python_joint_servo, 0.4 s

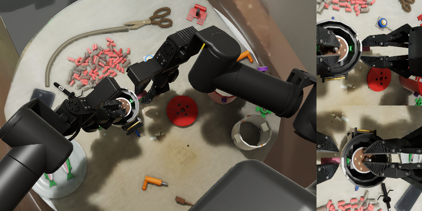R joints -12 -26 26 -106 32 34 82, 403 -88 74, 1 50 -86, 100 -4 0, 23. L joints -76 35 -101 -101 44 39 -29, 402 -10 95, -3 -50 -86, -100 5 1, 19. Camera 182 20 1005, 17 -13 -98, -61 -79 0
right.servo_j([-0.215, -0.455, 0.456, -1.855, 0.560, 0.599, 1.425])
right.gripper.move(0.023)
left.servo_j([-1.327, 0.608, -1.754, -1.760, 0.763, 0.674, -0.508])
left.gripper.move(0.019)

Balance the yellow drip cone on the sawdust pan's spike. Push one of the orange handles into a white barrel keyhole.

right.servo_j([-0.146, -0.511, 0.348, -1.980, 0.554, 0.711, 1.450])
right.gripper.move(0.034)
left.servo_j([-1.411, 0.713, -1.772, -1.857, 0.713, 0.603, -0.643])
left.gripper.move(0.040)
